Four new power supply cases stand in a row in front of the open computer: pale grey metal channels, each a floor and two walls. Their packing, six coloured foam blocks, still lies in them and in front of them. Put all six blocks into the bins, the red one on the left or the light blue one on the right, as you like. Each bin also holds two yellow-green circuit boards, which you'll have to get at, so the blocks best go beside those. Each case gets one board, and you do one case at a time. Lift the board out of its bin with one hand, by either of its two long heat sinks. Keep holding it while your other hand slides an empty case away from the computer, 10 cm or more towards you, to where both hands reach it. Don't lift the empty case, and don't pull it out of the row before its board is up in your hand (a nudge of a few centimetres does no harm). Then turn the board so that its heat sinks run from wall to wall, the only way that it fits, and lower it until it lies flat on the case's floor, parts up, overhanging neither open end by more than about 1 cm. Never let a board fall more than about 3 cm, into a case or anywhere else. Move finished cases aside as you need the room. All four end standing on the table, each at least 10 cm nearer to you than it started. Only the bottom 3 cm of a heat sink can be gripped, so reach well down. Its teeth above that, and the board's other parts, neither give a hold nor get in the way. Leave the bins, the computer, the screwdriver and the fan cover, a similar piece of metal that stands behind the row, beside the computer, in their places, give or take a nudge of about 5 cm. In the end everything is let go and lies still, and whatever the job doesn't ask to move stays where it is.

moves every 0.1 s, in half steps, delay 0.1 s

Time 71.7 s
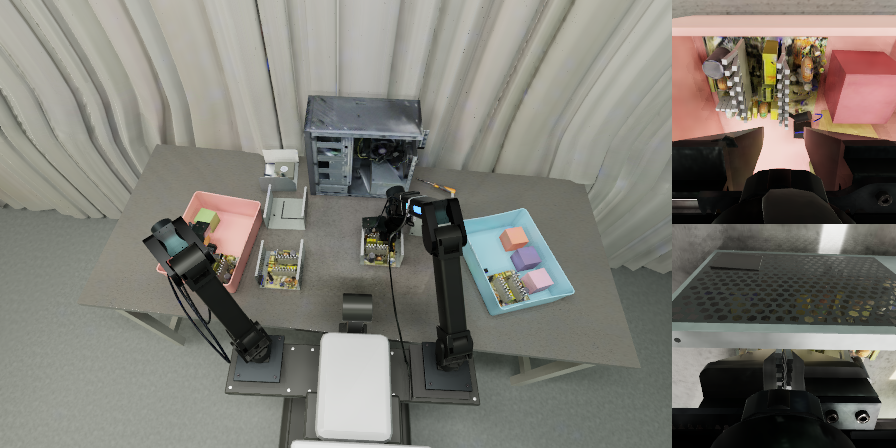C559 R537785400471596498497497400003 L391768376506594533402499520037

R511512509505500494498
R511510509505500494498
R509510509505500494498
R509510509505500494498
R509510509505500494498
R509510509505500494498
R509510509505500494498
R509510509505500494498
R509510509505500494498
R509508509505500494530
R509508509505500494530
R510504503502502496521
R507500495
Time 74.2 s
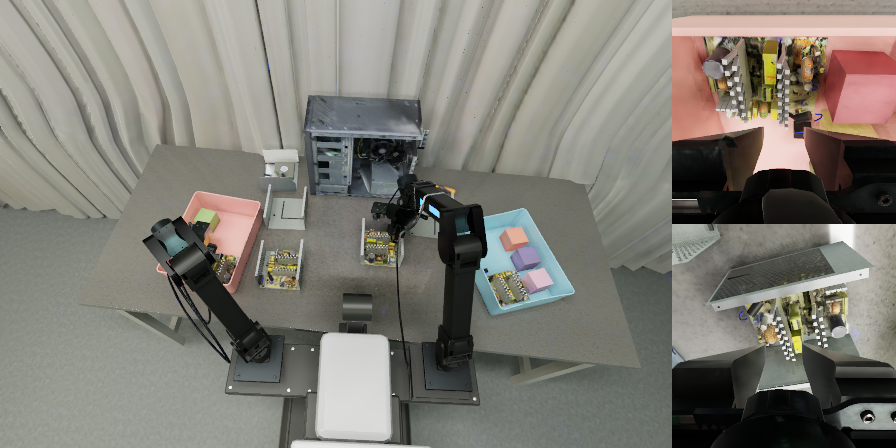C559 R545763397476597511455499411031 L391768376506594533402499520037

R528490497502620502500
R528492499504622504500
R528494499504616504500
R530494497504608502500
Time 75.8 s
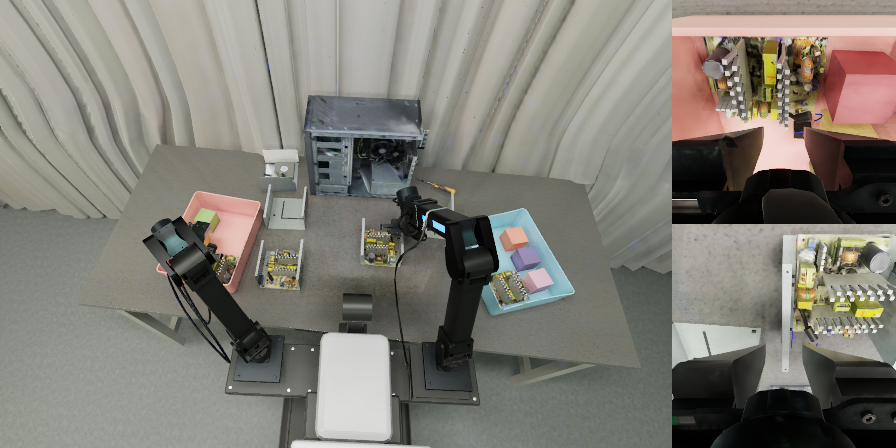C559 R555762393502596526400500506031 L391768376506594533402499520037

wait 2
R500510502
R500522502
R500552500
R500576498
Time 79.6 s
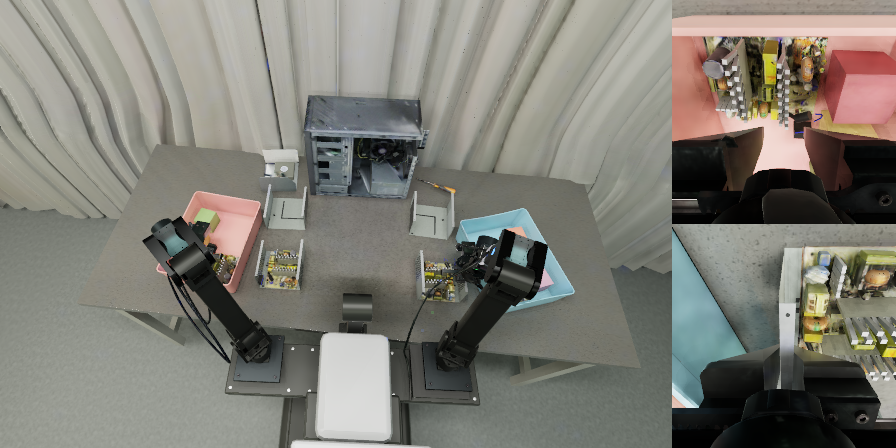C559 R602780362503597524400501507003 L391768376506594533402499520037

R494500520508498503498
R494500520508498503498
R494500520508498503498
R494500520508498503498
R494500520508498503498
R494500520508498503498
R494500520508498503498
R494500520508498503498
R494500520508498503498
R494502518508498503532
R494500518508498503532
R499496510504498500522
R502496502
R502482500
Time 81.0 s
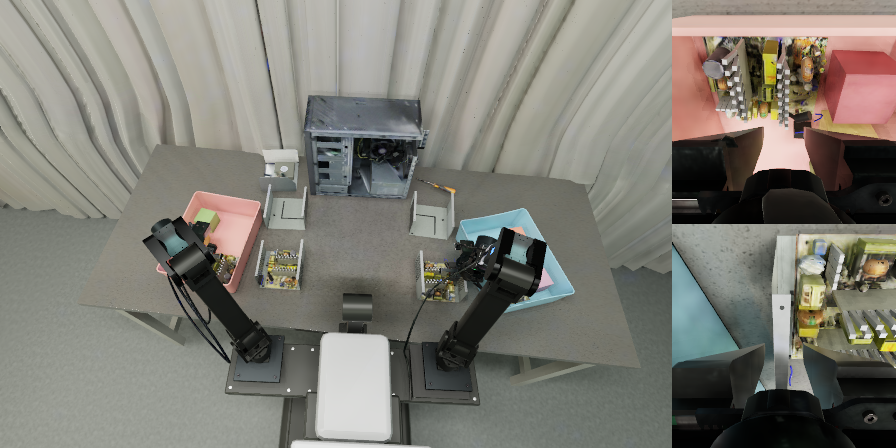C559 R601780364500596528400499505033 L391768376506594533402499520037

R502468496
R502434498
R498408500
R479410526
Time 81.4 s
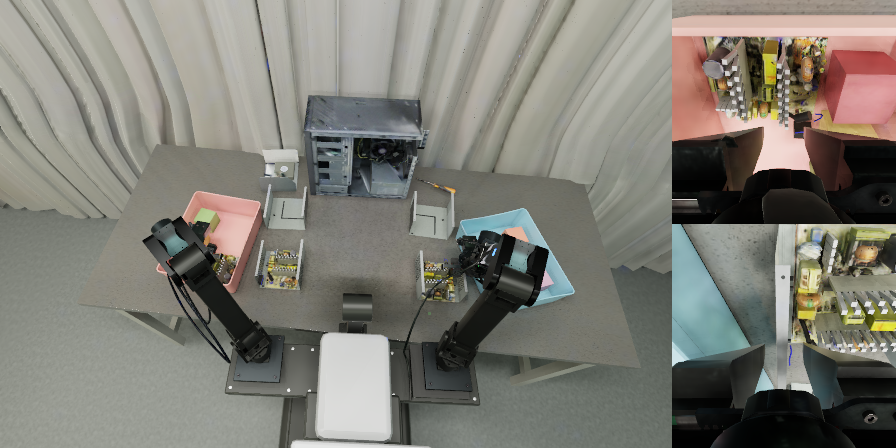C559 R601771366501596529400500505033 L391768376506594533402499520037

R459428546494504501500
R438458579492506501500
R430478600492510501500
R425492610490512501500
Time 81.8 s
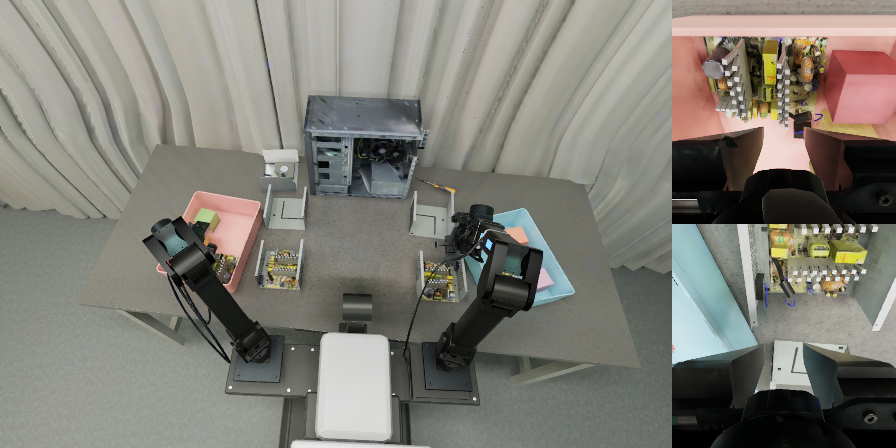C559 R590758382500596528400499505033 L391768376506594533402499520037

R427492612490514501500
R431490612490514499500
R432492608490512499500
R443496589490510499500
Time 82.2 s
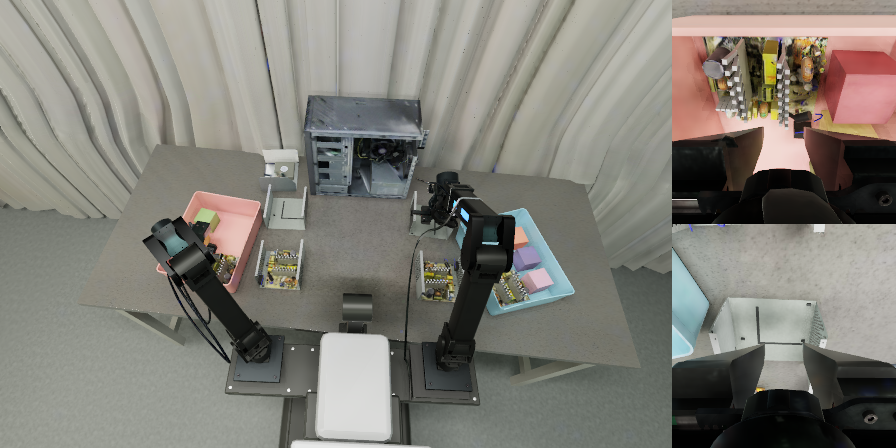C559 R576756404500597525400498510033 L391768376506594533402499520037

R455498568490508497500
R474500542492506497500
R486502525492504495500
R499504508494504495500
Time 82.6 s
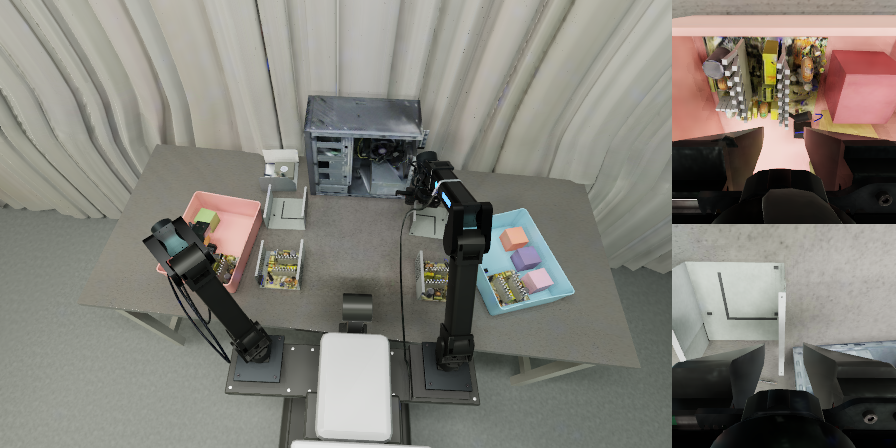C559 R567755417500598522401497513033 L391768376506594533402499520037

R504506498496502496500
R509506495
R508506497
R506506497
R508506497
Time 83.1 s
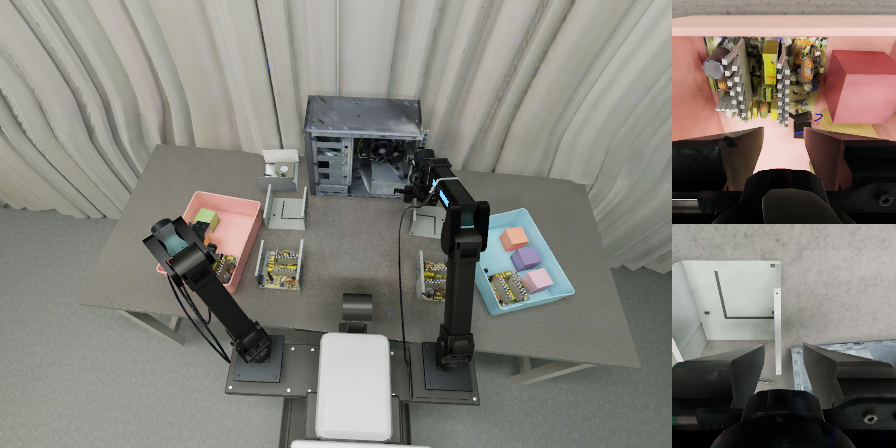C559 R566755418501598521401498514033 L391768376506594533402499520037

R506504499
R504504498
hold
hold
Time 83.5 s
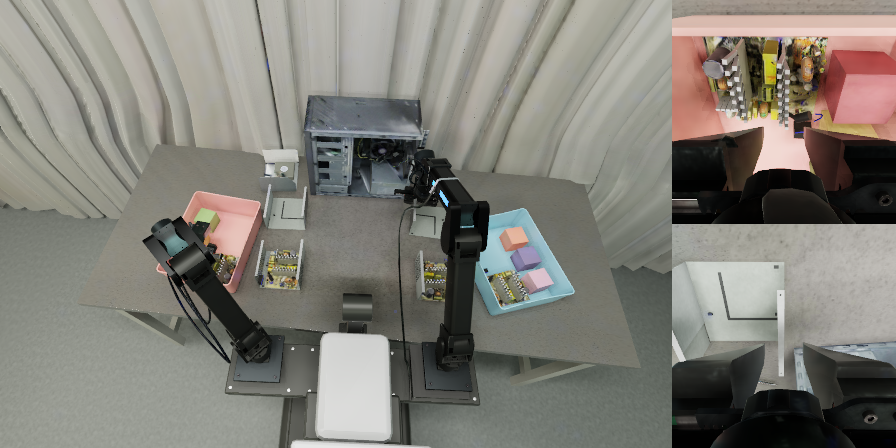C559 R567755418502598520401499514033 L391768376506594533402499520037

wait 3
R500514500 L500512500
R500530500 L500522500
R500566502 L500548502
R500592504 L500568502500500498500
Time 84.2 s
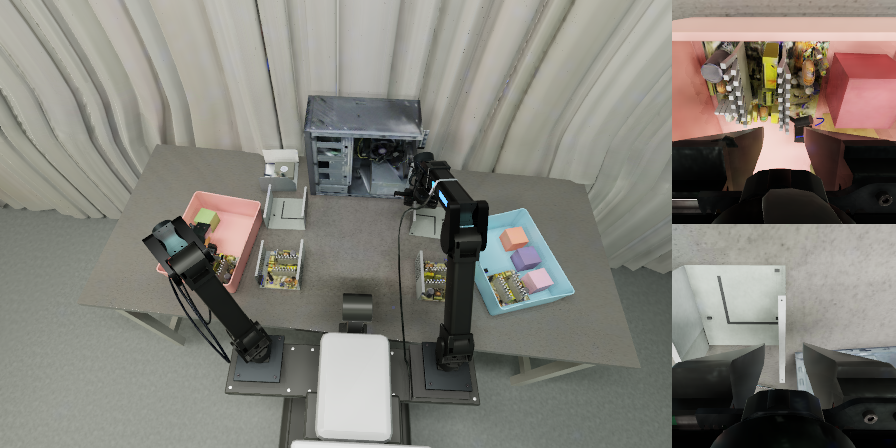C559 R567761417503598519401500514033 L392772376506594532402500520037

R499598506 L500570502
R501586508 L498558504
R501556510 L495540506
R499538510 L498530504
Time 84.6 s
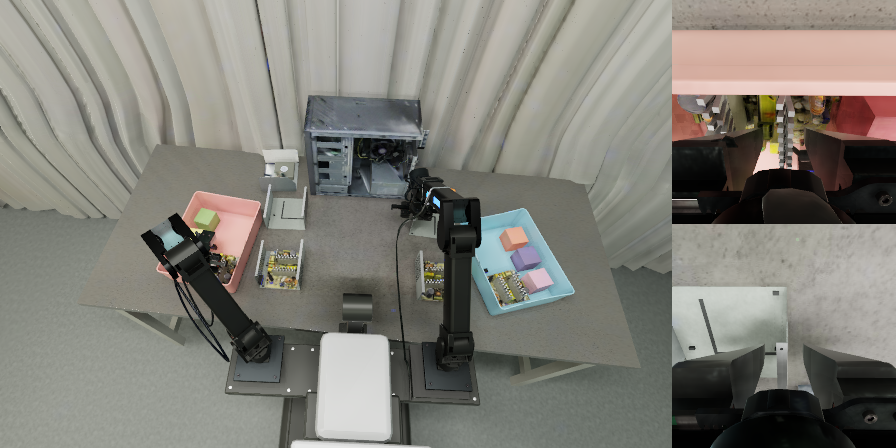C559 R567779417503598519401500514033 L392784376507594532402501520037

R497516508 L500516502
R498506504 L500506502
R498500502500500500467 L500502502500500500463
R498498502500500500467 L500502500500500500463
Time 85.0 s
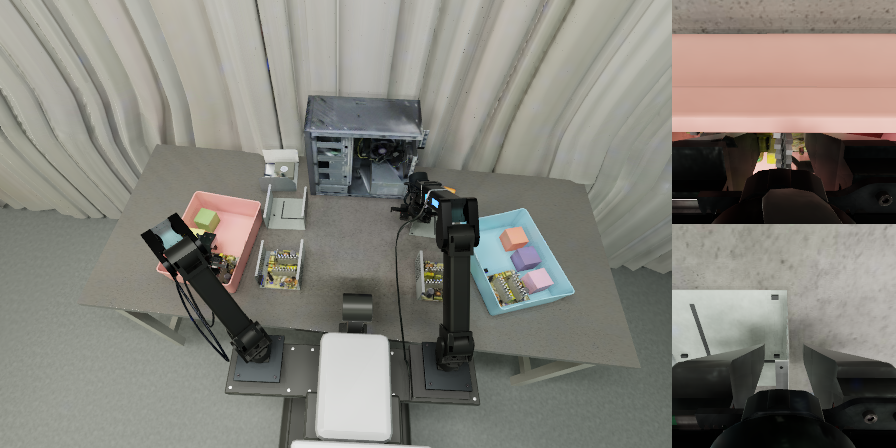C559 R567781417503598520401500514020 L392785376507594532402500520023

R498498502500500500481 L500502500500500500477
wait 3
L500490500
L500478500
L500454500
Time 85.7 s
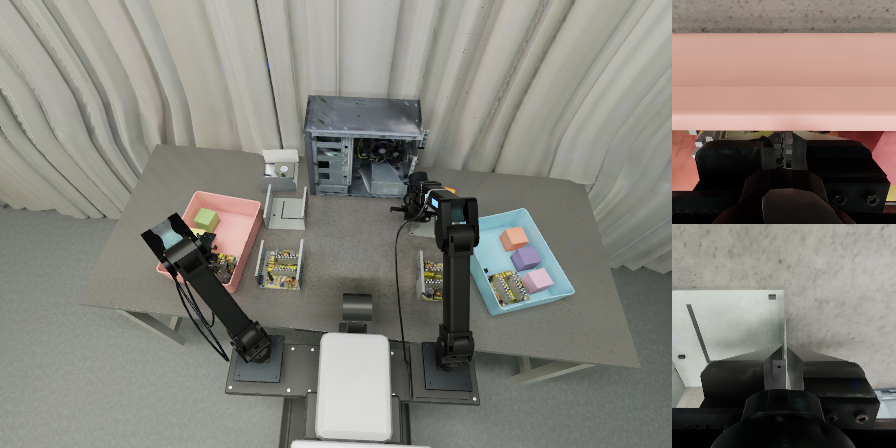C559 R567781418502598519401499514002 L392785376507595532402500520003

L500430504
L497404508
L497390508
L500396504
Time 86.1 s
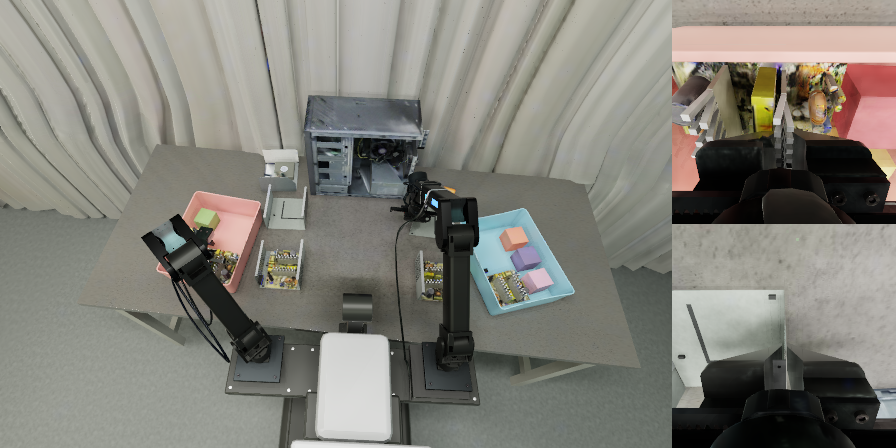C559 R567781418502598519401500514002 L392773376507595531402500520003

L500412502
L502440502
L502456504
L499472506
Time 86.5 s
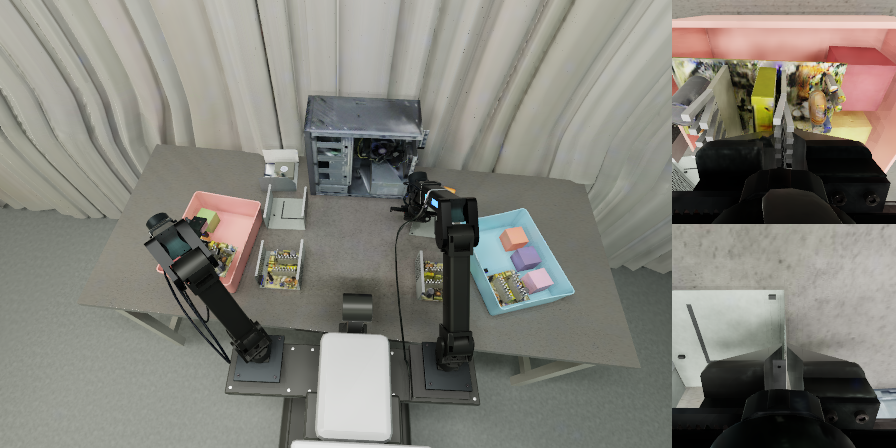C559 R567781418502598519401500514002 L392760375507595531402501520003

L497480506
L497482508
L497484508
L497484508
L497484510
